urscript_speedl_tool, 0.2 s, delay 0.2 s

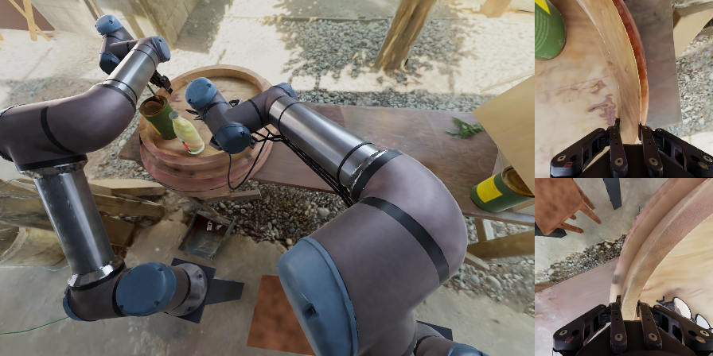R -137 620 481, 20 95 22, -80 2 60, 29. L -544 621 828, 9 98 16, -89 1 46, 34. Camera 764, -10 88 47, 99 11 0

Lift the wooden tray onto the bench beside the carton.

speedl(in_tool([-0.001, 0.000, -0.001, 0.00, 0.00, 0.00]), a=5) # right
rq_move(254) # right
speedl(in_tool([-0.001, 0.000, -0.002, 0.00, 0.00, 0.00]), a=5) # left
rq_move(255) # left
